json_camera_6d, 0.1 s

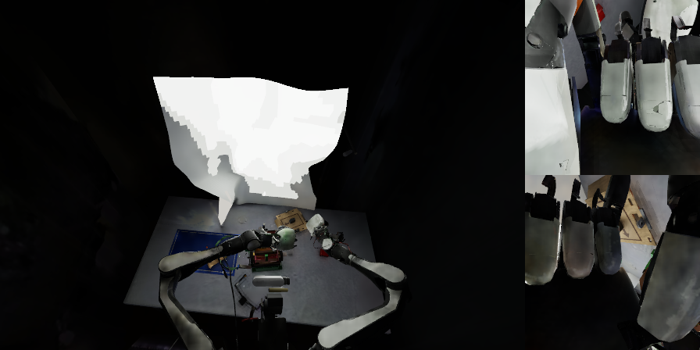R 303 306 1216, -2 67 74, 33 70 -63, 41, tips 43 105 71, 46 38 77, 26 76 6, 41 75 -7, 54 72 -21. L 73 297 1099, -7 64 76, 99 -2 11, 3, tips 45 -85 64, 44 -55 66, 25 -71 7, 30 -78 -18, 50 -69 -22. Camera 1209, 1 -64 -77
{"right": {"position": [0.303, 0.306, 1.216], "rotation": [0.944, -0.231, 0.235, 0.329, 0.702, -0.632], "gripper": 0.041, "thumb": [0.043, 0.105, 0.071], "index": [0.046, 0.038, 0.077], "middle": [0.026, 0.076, 0.006], "ring": [0.041, 0.075, -0.007], "little": [0.054, 0.072, -0.021]}, "left": {"position": [0.073, 0.297, 1.099], "rotation": [-0.087, -0.767, 0.636, 0.994, -0.020, 0.111], "gripper": 0.003, "thumb": [0.045, -0.085, 0.064], "index": [0.044, -0.055, 0.066], "middle": [0.025, -0.071, 0.007], "ring": [0.030, -0.078, -0.018], "little": [0.050, -0.069, -0.022]}}

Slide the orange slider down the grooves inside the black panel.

{"right": {"position": [0.291, 0.306, 1.219], "rotation": [0.935, -0.253, 0.247, 0.353, 0.703, -0.618], "gripper": 0.037, "thumb": [0.043, 0.105, 0.071], "index": [0.046, 0.038, 0.077], "middle": [0.026, 0.076, 0.006], "ring": [0.041, 0.075, -0.007], "little": [0.054, 0.072, -0.021]}, "left": {"position": [0.073, 0.297, 1.099], "rotation": [-0.086, -0.766, 0.637, 0.994, -0.019, 0.111], "gripper": 0.000, "thumb": [0.045, -0.085, 0.064], "index": [0.044, -0.055, 0.066], "middle": [0.025, -0.071, 0.007], "ring": [0.030, -0.078, -0.018], "little": [0.050, -0.069, -0.022]}}
